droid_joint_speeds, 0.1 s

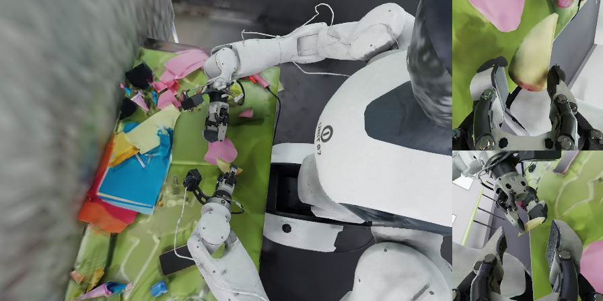R joints -58 -52 57 -90 19 -30 67, 371 -38 182, -8 99 -15, 64 -6 -77, 49. L joints 46 -40 -32 -107 -18 9 -58, 311 50 118, -12 -76 -64, -31 -58 75, 44. Camera 304 177 869, 4 -26 -97, -99 -14 0

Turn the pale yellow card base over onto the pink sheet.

[0.00, -0.03, -0.05, 0.05, 0.04, -0.13, -0.01, 0.60, 0.19, -0.06, -0.15, 0.29, -0.37, -0.68, -0.01, 0.72]
